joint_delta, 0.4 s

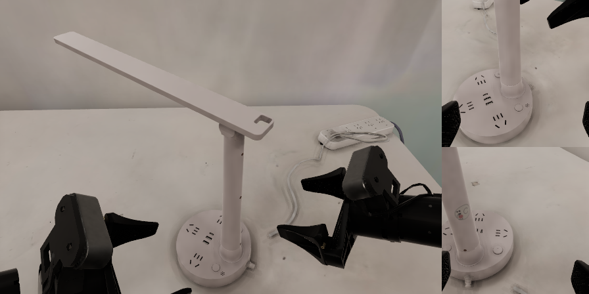R joints -18 79 -19 -87 -60 39, 247 -149 144, 47 77 -44, 85 -53 -1, 99. L joints -56 59 -8 2 -18 -2, 160 51 149, 48 -76 -44, -85 -53 0, 99. Camera 0 -27 474, 77 1 -64, 0 -100 -1

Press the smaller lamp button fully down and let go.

done
